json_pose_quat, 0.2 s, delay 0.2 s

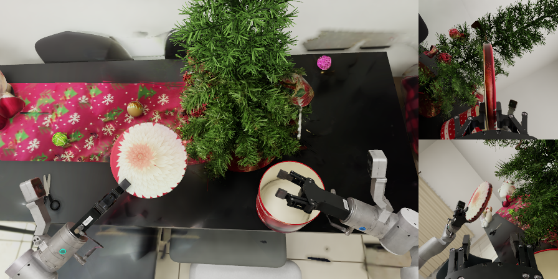R 318 -90 248, 34 92 20, 78 -16 -61, 60. L 309 248 278, 70 -70 12, -38 -22 90, 15. Camera 156 -2 856, 40 11 -91, 3 -99 -11
{"right": {"position": [0.318, -0.090, 0.248], "rotation": [0.627, -0.610, -0.172, -0.454], "gripper": 0.060}, "left": {"position": [0.309, 0.248, 0.278], "rotation": [0.614, 0.652, 0.111, 0.431], "gripper": 0.015}}

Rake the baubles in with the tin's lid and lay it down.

{"right": {"position": [0.279, -0.035, 0.252], "rotation": [0.727, -0.638, -0.072, -0.244], "gripper": 0.051}, "left": {"position": [0.263, 0.161, 0.272], "rotation": [0.667, 0.659, 0.045, 0.345], "gripper": 0.000}}
